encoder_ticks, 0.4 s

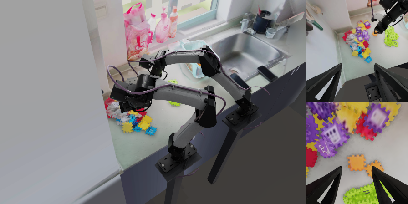R joints 35 142 123 -58 -1 -4, 435 82 56, 18 14 -97, 64 -77 0, 67. L joints 47 68 79 -82 33 59, 219 328 297, 58 -18 -79, -30 -95 0, 72. Camera -376 655 1093, 52 -38 -76, -58 -81 1
2449,3666,3448,1390,2037,2000,67,2581,2827,2942,1117,2428,2720,72

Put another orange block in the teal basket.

2449,3676,3399,1454,2035,2000,68,2581,2827,2942,1117,2428,2720,72
